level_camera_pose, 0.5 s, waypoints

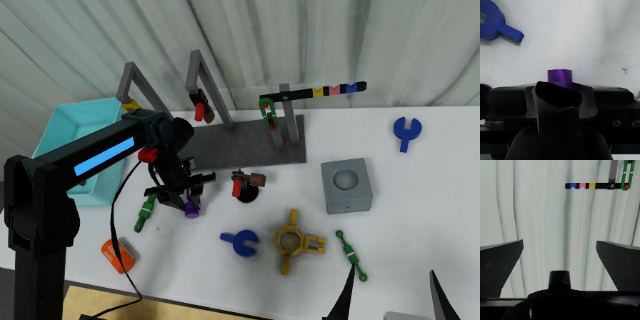R 75 441 69, 17 6 98, -98 0 17, 85. L -300 671 287, 5 94 -35, -99 2 -10, 32. Camera 705, -22 84 50, 97 26 0
R519610267517506598402500517085 L425668322505594465401502490032

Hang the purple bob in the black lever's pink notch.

L427663321514599493402515510000
